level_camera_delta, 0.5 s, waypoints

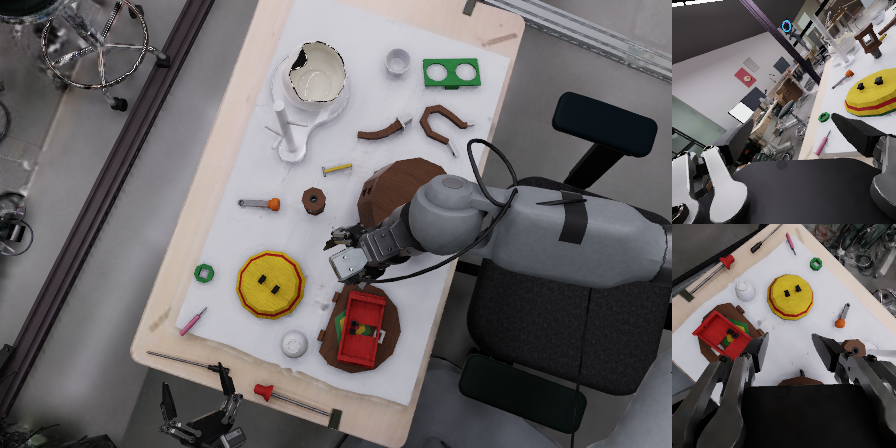R 3 887 48, -47 87 -13, -45 -11 89, 62. L -244 888 -137, -31 3 95, 70 68 21, 100. Camera 1037, 1 99 13, 100 -1 0

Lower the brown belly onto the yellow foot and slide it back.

R378568472511453468499 L644463551498538557500
